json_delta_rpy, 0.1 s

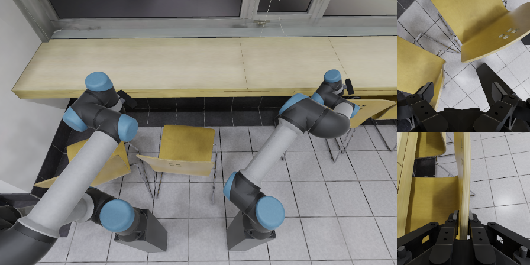R 674 -900 75, 5 -58 -81, -99 8 -13, 12. L 338 299 316, 2 0 -100, -67 -75 -2, 85. Camera -187 -21 1090, 54 0 -84, -2 -100 -1

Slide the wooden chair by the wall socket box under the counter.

{"right": {"position": {"x": 2.6, "y": -0.5, "z": -0.4}, "grip": 0.00}}
